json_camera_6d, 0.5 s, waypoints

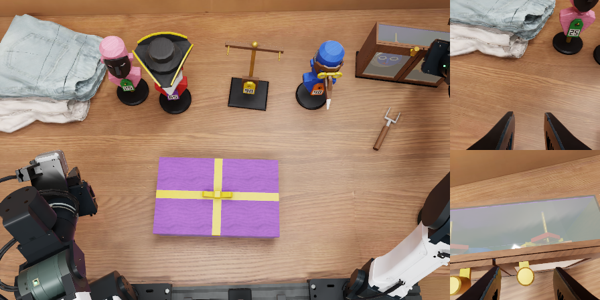R 478 -216 841, 19 -46 87, 97 25 -8, 37. L -293 46 719, -17 -57 80, 98 -20 6, 22. Camera 899, 0 -33 -94
{"right": {"position": [0.478, -0.216, 0.841], "rotation": [0.178, -0.853, -0.491, 0.966, 0.247, -0.079], "gripper": 0.037}, "left": {"position": [-0.293, 0.046, 0.719], "rotation": [-0.127, -0.795, -0.593, 0.977, -0.204, 0.064], "gripper": 0.022}}

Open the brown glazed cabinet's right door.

{"right": {"position": [0.477, -0.218, 0.846], "rotation": [0.175, -0.855, -0.487, 0.968, 0.241, -0.074], "gripper": 0.032}, "left": {"position": [-0.293, 0.046, 0.719], "rotation": [-0.126, -0.794, -0.594, 0.977, -0.203, 0.064], "gripper": 0.022}}
